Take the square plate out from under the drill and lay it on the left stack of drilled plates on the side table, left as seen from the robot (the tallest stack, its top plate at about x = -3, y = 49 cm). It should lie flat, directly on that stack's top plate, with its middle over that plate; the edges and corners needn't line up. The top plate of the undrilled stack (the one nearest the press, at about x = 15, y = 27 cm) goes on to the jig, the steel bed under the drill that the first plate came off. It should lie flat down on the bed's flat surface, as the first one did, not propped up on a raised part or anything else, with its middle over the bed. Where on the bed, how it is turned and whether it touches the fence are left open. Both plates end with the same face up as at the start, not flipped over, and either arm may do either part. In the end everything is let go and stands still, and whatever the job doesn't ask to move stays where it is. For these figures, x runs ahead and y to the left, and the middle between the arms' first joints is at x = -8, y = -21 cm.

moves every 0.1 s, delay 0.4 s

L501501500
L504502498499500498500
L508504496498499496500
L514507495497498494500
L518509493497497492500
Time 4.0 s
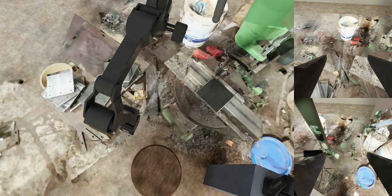C568 R662616307530565570591502459087 L521619372531567568591500458087

L520511491496497491500
L523513488495497489500
L525514486494497488500
L527515484493496487500
L529516481492495487500
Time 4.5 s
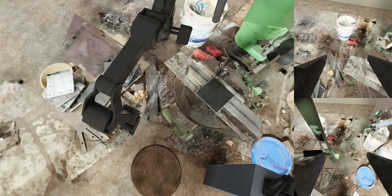C568 R662616307530565569591502459087 L526622371534567566591493460086

L530518478491495486500
L530520474490495485500
L528520473489495485500
L528520470489495485500
L526520468488495485500
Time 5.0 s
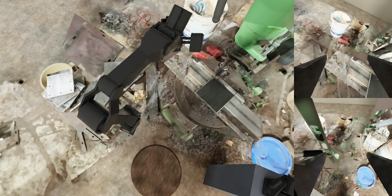C568 R662616307530565569591502459087 L540631362543566561590469470086

L524520467487495486500
L522520466487495486500
L519520465487495486500
L517520465486495487500
L514519465486495488500
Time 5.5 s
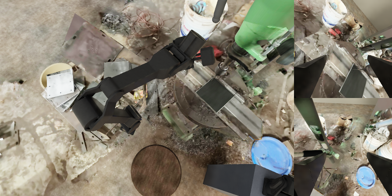C568 R662616307530565569591502459087 L554641347554565553581443487086

L511518466486496489500
L509517467486496490500
L507515470487496491500
L506514471488497492500
L503513474489497493500
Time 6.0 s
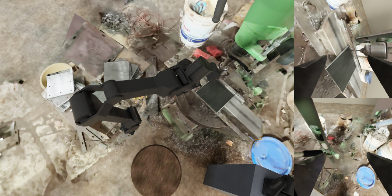C568 R662616307530565569591502459087 L562651331562564545569428507086

L502511477490497494500
L501509482492498495500
L501507485493499496500
L500505490495499497500
L500503493497499498500
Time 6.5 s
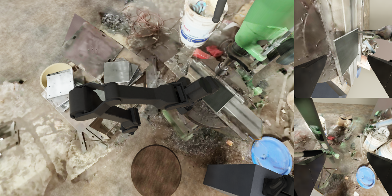C568 R662616307530565569591502459087 L565659315569563535556423529086

L500500497
hold
hold
hold
hold
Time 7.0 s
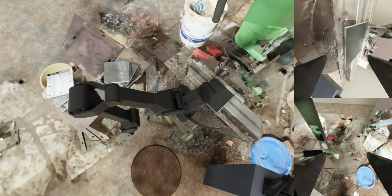C568 R662616307530565569591502459087 L565662309571563532552423537086

L504502503499500499494
L508504506499501498494
L510506507500501498488
L510507505500501499488
L510507504500500500488
L510508503499500500488
L508506503499500500488
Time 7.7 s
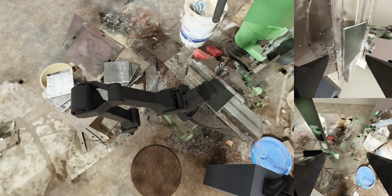C568 R662616307530565569591502459087 L566662311572562532550422538078

L505505502500501500488
L503503501500500501488
L503503501500500500490
L502502500
L500502500500500500494
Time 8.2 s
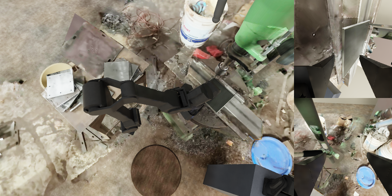C568 R662616307530565569591502459087 L571666313573561531550422538048

L500501499500500501488
L500500500500500500488
L500500500500500500489
L500501499499500500489
L500500500500500500490
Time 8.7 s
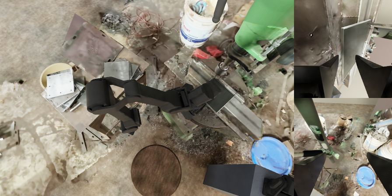C568 R662616307530565569591502459087 L572667313573561531550422537035

L500500500500500500491
L500500500500500500494
L500500500500500500494
L498500496500500500504
L495500492
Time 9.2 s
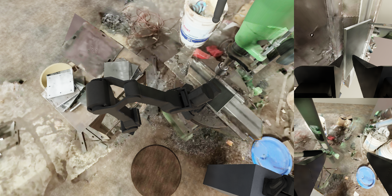C568 R662616307530565569591502459087 L572667313573561531550422537015

L494501490
L494502490
L493502490
L493501490
L494497491
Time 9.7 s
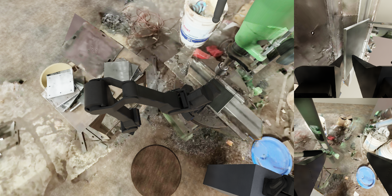C568 R662616307530565569591502459087 L571666312573560531549421537015

L494493491
L497485495
L499480498
L500477500500500500504
L500477500500500500504
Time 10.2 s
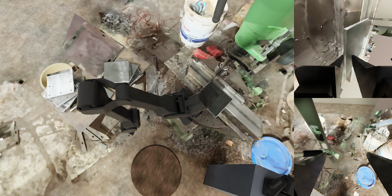C568 R662616307530565569591502459087 L568665307573561531549421537014

L500477500500500500504
L500477499500500500504
L495476499500500500504
L491475498500500499504
L483476496500500499504
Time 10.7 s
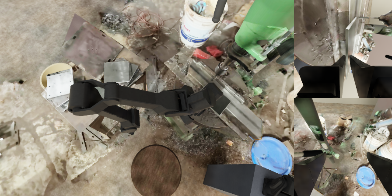C568 R662616307530565569591502459087 L568656306572562531551422537007

L477476495
L474475495
L473477494
L484485497
L495493499
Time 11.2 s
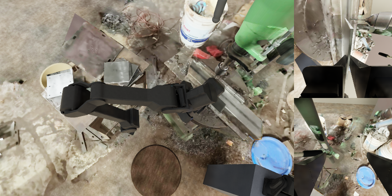C568 R662616307530565569591502459087 L563645305572563530552423537003

L500497500
L501497500
L501497500
L500497500
L500498500
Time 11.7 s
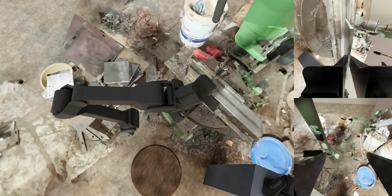C568 R662616307530565569591502459087 L555639303572562531551423538003

hold
hold
hold
L500500502
L499500506500498500500
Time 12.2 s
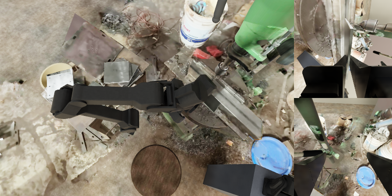C568 R662616307530565569591502459087 L555638303572562531550422538003

L497500512500495501500
L496500519500492501500
L494500526500489500500
L491500531499487500500
L488500535499486500500
L484500540499483500500
L480501542499482500500
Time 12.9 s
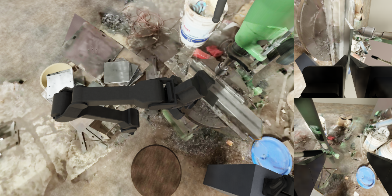C568 R662616307530565569591502459087 L554638309569562536548422541003

L475500544499480500500
L469499546499478500500
L464500545498477500500
L458501545498476500500
L453501543499475500500
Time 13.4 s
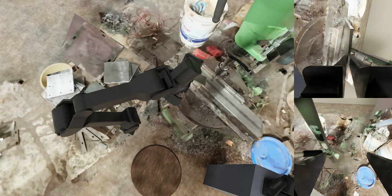C568 R662616307530565569591502459087 L546638328557563554534423554003

L447500540499474500500
L442500536499474500500
L437500531498473499500
L433501525498473499500
L431500519499473499500
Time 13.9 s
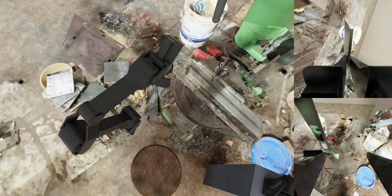C568 R662616307530565569591502459087 L526639350530564571509425565003

L429501513499473499500
L429500506499473499500
L429500499499473499500
L430500493500473499500
L434501486500474498500
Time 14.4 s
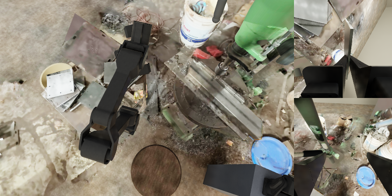C568 R662616307530565569591502459087 L494639364495566575477426563003

L437500481500476498500
L441500477499477498500
L445500474500477499500
L451501472500479499500
L456501470500481499500
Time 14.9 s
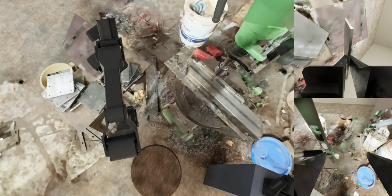C568 R662616307530565569591502459087 L462639363465567566451427548003

L462500470500482499500
L468500471500484499500
L473500474500486499500
L478501477500489499500
L484501481500491499500
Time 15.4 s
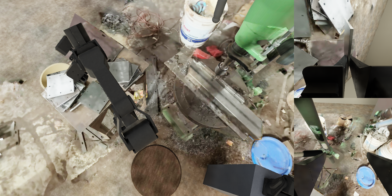C568 R662616307530565569591502459087 L434640349443568546434429525003

L489500486500494500500
L494500493501497500500
L497500497
hold
hold
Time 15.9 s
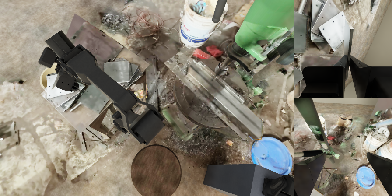C568 R662616307530565569591502459087 L422640337436569533430430510003

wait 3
L497504502500500500506
L494509504
L496508503
L495508503
L494509504
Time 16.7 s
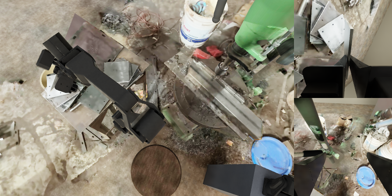C568 R662616307530565569591502459087 L421640336435569533429430508003

L493513505
L493512505
L492511505
L492511505
L493512505
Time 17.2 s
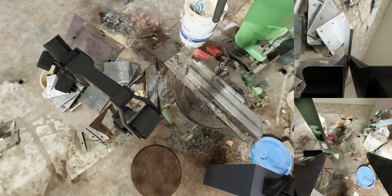C568 R662616307530565569591502459087 L418645338435569533429430508003

L494512505
L497514503
L500515502
L503514501
L506515500
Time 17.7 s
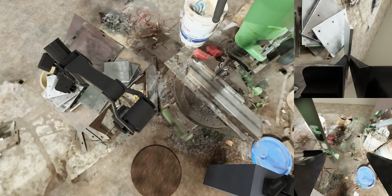C568 R662616307530565569591502459087 L415650341435569533429430509003

L507516499
L508518499
L507518498
L506517498499500498506
L504514498
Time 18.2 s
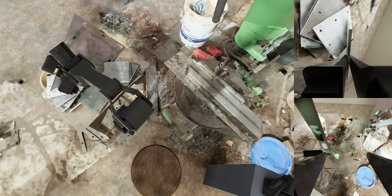C568 R662616307530565569591502459087 L415655342434567533431428508003

L504514498499499498506
L505514498
L505515497
L504513498499500498506
L504513498
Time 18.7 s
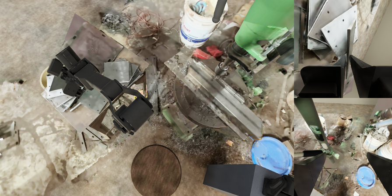C568 R662616307530565569591502459087 L417660342433566533432427508006

L504513498
L504513498499500498506
L504512498
L504511498
L503511498498500497506
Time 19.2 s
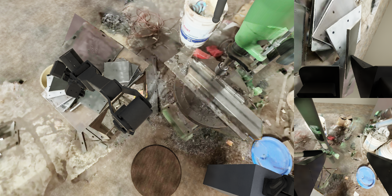C568 R662616307530565569591502459087 L418663342433566533432427508008

L503510498
L503510498
L503511498499500499506
L503510498
L503509497
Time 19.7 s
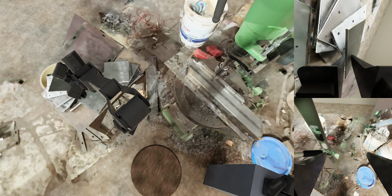C568 R662616307530565569591502459087 L418666341433567533432428508010

L503509498
L503510498499500498506
L503509498
L503508498
L502509498
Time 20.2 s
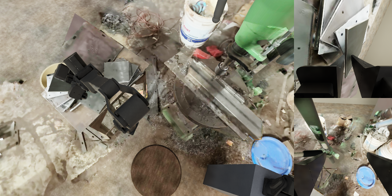C568 R662616307530565569591502459087 L419668341433566533432427508012

L502508498
L503507498499500498506
L503505498
L502505498
L502505498
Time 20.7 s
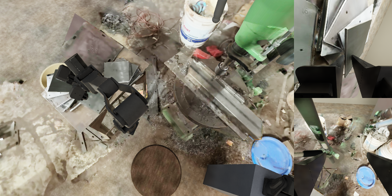C568 R662616307530565569591502459087 L419670341433567533432427508013

L502505498
L502504498
L501503499
L501502500
hold
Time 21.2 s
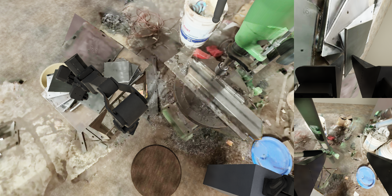C568 R662616307530565569591502459087 L419670341433567533431428508013

hold
L500499500500500500514
L502498500500500500507
L504497500500500500509
L505495501
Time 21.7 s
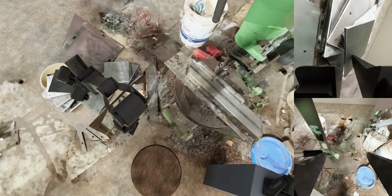C568 R662616307530565569591502459087 L420671341434568533431429508014

L505495501501500501506
L503497501
L507488500
L513480500
L510484500
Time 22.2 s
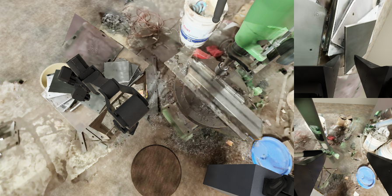C568 R662616307530565569591502459087 L422671341435569532429430509029

L502493500
L498497500
L499497501
L500498501
L499497501
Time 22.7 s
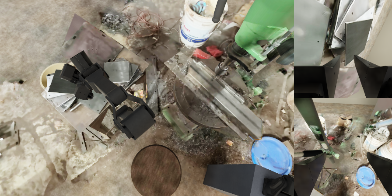C568 R662616307530565569591502459087 L426667340435569532429430509028

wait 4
L501500501499502500500
L506503502497506499500
L512504504494512499500
L518506505492519498500
L523507505490524497500
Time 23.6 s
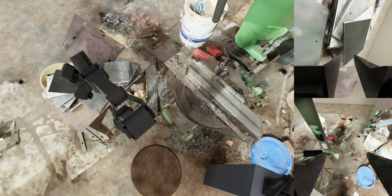C568 R662616307530565569591502459087 L426666340435568533430429509028

L528508505490528497500
L532507505490531498500
L535506504491533498500
L537504503493533498500
L538502502495533499500
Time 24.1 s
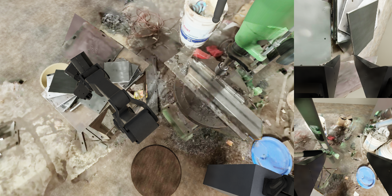C568 R662616307530565569591502459087 L433668342448575541434434536028

L537500501497532500500
L534500499499530500500
L530499499500526500500
L526498498501521500500
L519497499501516500500
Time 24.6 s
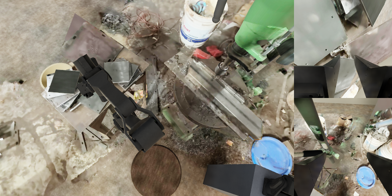C568 R662616307530565569591502459087 L451670343477582553464442573028

L511498499501509500500
L505499500501504500500
hold
hold
hold
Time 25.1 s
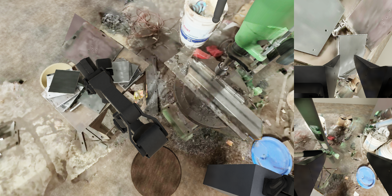C568 R662616307530565569591502459087 L463669342499581559494442581028

hold
L500502500
L500504499
L501505499
L501504499
L500503500
L500504500
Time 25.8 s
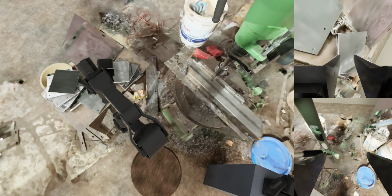C568 R662616307530565569591502459087 L464669342500581559495441581028

L501505500
L501504500
L501504500
L500504500
L500505499
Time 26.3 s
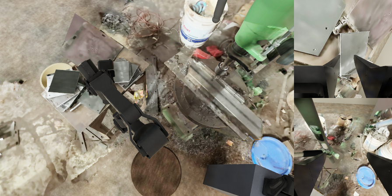C568 R662616307530565569591502459087 L464671342500580559495441580028

L500505499500500499500
L501505500
L501505501
L501505501
L500504501
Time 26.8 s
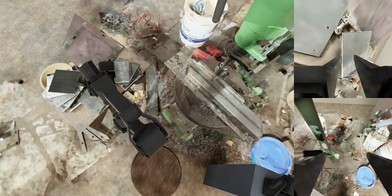C568 R662616307530565569591502459087 L464673342501581559495441580028

L500503502
L500503503
L500504503
L500504502
L500503503
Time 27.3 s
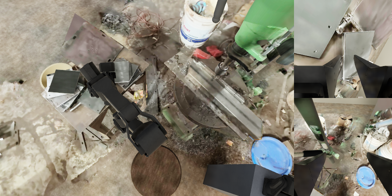C568 R662616307530565569591502459087 L464675342501580560495440580028

L500503503
L500503503
L500504502
L500503503
L500503504
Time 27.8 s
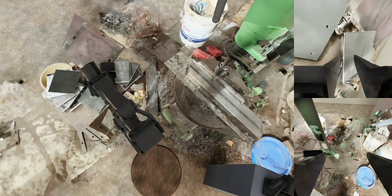C568 R662616307530565569591502459087 L464677344501580560495441580028

L500502503
L500502502
L500503502
L500502501
hold
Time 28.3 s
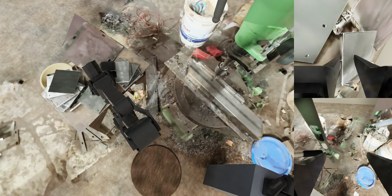C568 R662616307530565569591502459087 L464678345501580559495441580028

hold
hold
L499500500500500500472
L500500500500500500472
L500500500500500500479
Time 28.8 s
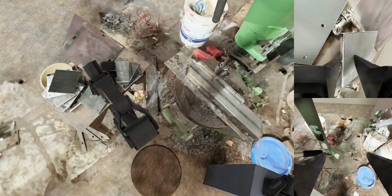C568 R662616307530565569591502459087 L465679346501580559495441580028

L501501499500500500481
L500501499500500500481
L500501499500500500481
L500493500
L500486501
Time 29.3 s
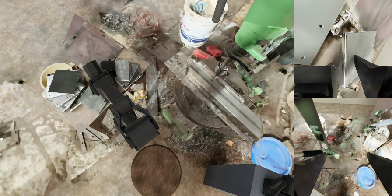C568 R662616307530565569591502459087 L464678346501580560495440580020

L499481502
L499481502500500500483
L499480503500500500485
L499478503501500500487
L499477505501500500488
